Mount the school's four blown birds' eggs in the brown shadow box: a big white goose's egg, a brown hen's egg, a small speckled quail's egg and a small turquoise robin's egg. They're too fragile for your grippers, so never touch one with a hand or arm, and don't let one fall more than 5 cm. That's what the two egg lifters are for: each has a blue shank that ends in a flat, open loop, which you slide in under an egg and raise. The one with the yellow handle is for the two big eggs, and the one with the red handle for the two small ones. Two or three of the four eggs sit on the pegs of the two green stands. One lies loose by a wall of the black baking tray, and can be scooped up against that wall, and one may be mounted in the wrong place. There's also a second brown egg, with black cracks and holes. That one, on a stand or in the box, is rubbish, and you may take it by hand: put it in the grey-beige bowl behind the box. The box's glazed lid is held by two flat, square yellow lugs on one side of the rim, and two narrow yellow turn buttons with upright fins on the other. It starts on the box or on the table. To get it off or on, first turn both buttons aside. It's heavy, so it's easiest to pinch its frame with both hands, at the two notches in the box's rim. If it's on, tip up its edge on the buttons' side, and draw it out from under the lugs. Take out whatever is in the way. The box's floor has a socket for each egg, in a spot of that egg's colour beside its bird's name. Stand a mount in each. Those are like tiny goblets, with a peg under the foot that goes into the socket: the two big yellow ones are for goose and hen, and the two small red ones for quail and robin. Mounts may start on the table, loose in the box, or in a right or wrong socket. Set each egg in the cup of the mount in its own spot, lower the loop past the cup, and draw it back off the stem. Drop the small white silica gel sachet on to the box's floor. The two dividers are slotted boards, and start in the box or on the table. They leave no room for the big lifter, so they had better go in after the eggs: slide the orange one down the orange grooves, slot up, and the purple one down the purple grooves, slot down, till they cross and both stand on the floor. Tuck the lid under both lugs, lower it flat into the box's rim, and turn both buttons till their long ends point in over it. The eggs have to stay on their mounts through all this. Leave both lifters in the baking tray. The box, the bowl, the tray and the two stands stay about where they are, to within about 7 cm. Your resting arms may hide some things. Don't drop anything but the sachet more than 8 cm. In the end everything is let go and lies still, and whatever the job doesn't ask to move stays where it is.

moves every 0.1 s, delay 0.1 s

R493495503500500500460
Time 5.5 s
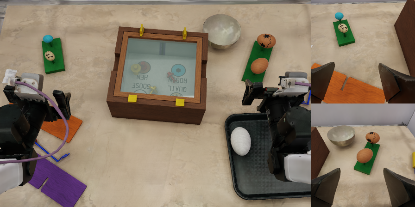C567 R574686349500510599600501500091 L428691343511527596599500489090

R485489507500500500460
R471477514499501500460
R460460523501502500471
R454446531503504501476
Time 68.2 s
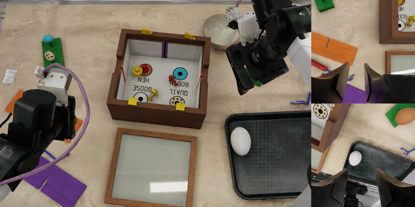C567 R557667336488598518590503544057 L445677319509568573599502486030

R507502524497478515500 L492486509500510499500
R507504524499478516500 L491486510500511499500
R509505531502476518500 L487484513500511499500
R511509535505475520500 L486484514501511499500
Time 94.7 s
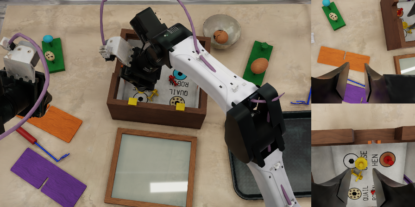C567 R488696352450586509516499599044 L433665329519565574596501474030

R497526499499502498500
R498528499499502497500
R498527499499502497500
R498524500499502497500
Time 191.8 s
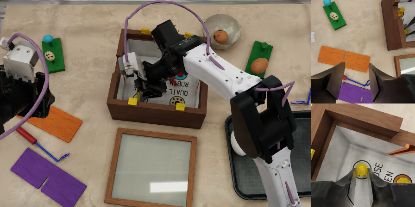C567 R486703344426565481478503598022 L433665329519565574597501475048

R501491501504500501490
R501491501504500501490
R500491501503500501490
R500491501
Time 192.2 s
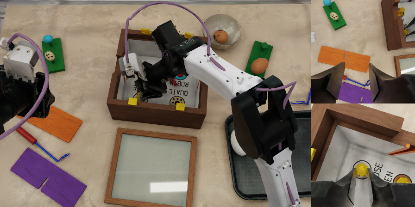C567 R487703344426565482478502598022 L433665329519565574597501475048

R500491501
R500492501
R500493501
R500496501
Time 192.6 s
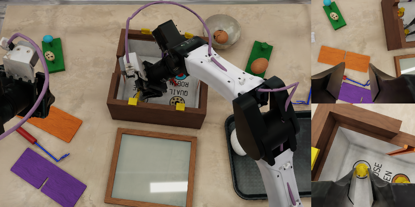C567 R487702344425565483478500598022 L433665329519565574597501475048

hold
hold
hold
hold
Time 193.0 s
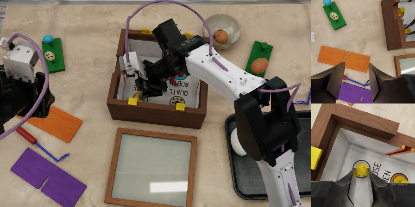C567 R487701344426565484478500598022 L433665329519565574597501475048

hold
R500504500
R500506500499500499490
R500509500
R500512499
R500514499498500498490
R500516499497500498490
R500516499497500498490
R500516498497499499490
R500516499497500499490
R500516499497500499490
R500516499497500499490
R500516499497500499490
R500515499
R500513499
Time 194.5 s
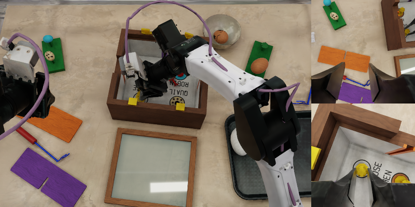C567 R487702344426565483478500598022 L433665329519565574597501475048

R501509499
R501506499
R501506499
R501506499
R500500500500500500490
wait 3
R500500500500500500514
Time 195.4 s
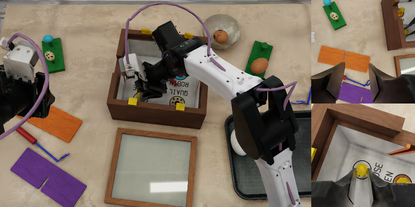C567 R487703344426565482478501598022 L433665329519565574597501475048

R500500500500500500513
R500500500500500500511
R500495501
R499482501
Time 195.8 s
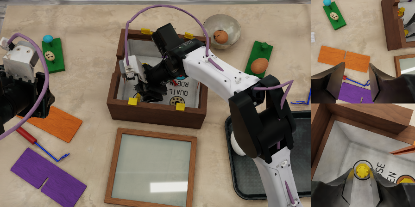C567 R487706344427565481478503597034 L433665329519565574597501475048

R499473501
R502461503502503501500
R504450506503505500500
R508450510504512499500
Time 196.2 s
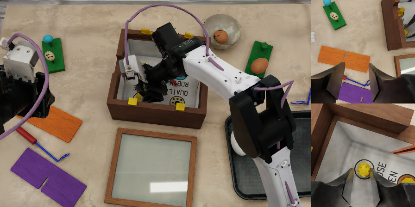C567 R487705343428566480478506598034 L433665329519565574597501475048

R511450514505518498500
R514456515505523497500
R516466514504526496500
R517476514503527495500
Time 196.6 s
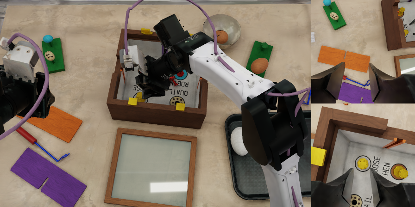C567 R490696345428569491492504600034 L433665329519565574597501475048

R516480515504528494500
R516480517505528495500
R516478519506529495500
R516477519506529496500
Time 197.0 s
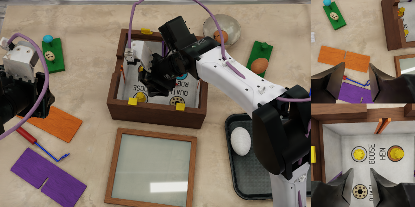C567 R495695347435576507516505599034 L433665329519565574597501475048

R516478519506529496500
R516481517506528496500
R515483516506528496500
R515484515507528496500
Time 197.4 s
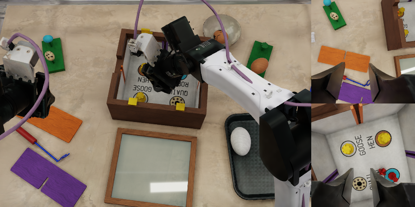C567 R501695351445580523541502591034 L433665329519565574597501475048

R515484515507528496500
R516485516507528495500
R516485516508528496500
R511484514508522498500
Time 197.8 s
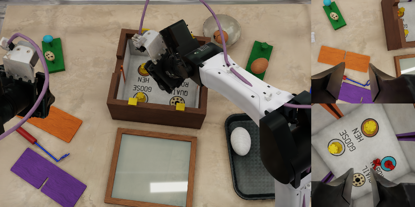C567 R505697353459584535561497579034 L433665329519565574597501475048

R510485513507520498500
R508486512507518499500
R508487511507517499500
R506487510507514499500
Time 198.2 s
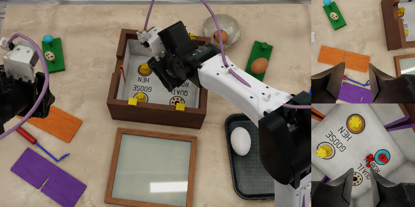C567 R509697355470585543573492567034 L433665329519565574597501475048

R506489510506514499500
R506491510506513499500
R507492510505514498500
R504492509505511499500
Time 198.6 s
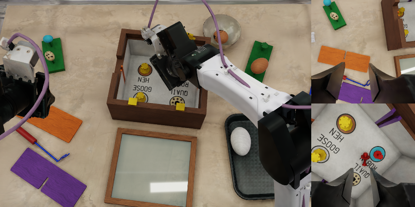C567 R511697356477585547580489559034 L433665329519565574597501475048

R502492507504508499500
R499492507504505500500
R498492506504504500500
R498492507504503500500
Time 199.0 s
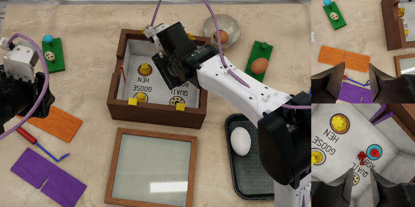C567 R513697357481585549583488554034 L433665329519565574597501475048

R497492506504503500500
R497492506504502501500
R497493506503501501500
R498494505
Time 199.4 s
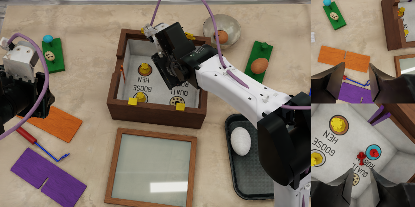C567 R512696357482585550584487552034 L433665329519565574597501475048

R498494505
R499497503
hold
hold
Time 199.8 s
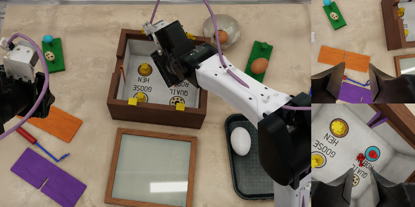C567 R512695358482584552585486552034 L433665329519565574597501475048

hold
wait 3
R501507503498500500500
R502513506497500500500
R501520508495500500500
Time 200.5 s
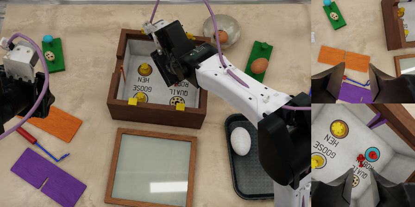C567 R512695358482583552585486551034 L433665329519565574597501475048

R500523508494500500500
R500518507494500500500
R499514504495499500500
R499510502496499501500
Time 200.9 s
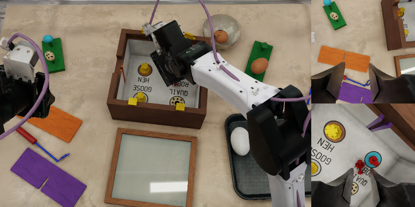C567 R511702361483585549585487551034 L433665329519565574597501475048

R500510500496499500500
R501510499496499500500
R501511500497499500500
R501511500
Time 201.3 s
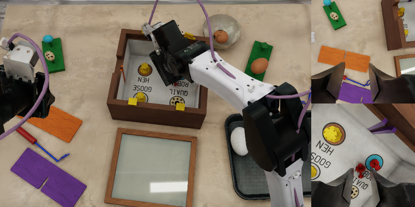C567 R511704362483586548585488551034 L433665329519565574597501475048

R500511501
R500510501
R501508500
R501505500
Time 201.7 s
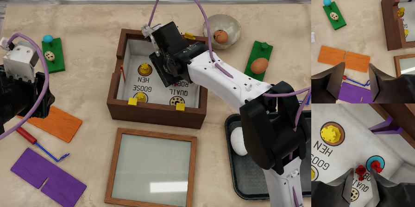C567 R511706362483586547585488552034 L433665329519565574597501475048

R501503500
R501504499
R502504499
R502504499
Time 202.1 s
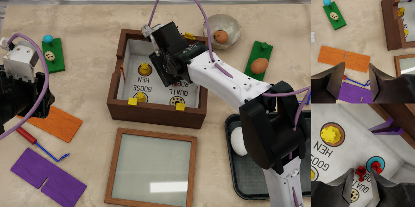C567 R511706363483586547585489552034 L433665329519565574597501475048

R501504499
R501503499
R500502498
hold
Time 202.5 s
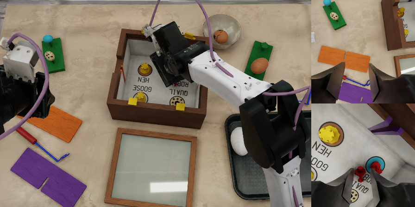C567 R511707363482587546585490552034 L433665329519565574597501475048

hold
hold
R500500499500500500480
R501500499500500500480
R501500499500500500485
